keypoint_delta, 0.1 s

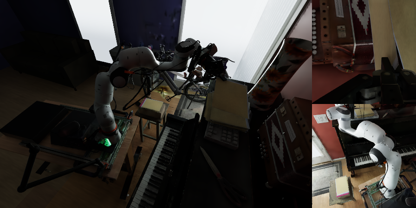R 344 400 588, 40 20 -90, -9 98 18, 4. Camera 1102, 0 70 71, 100 0 0

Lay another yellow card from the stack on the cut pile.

R514514501502508501502499500
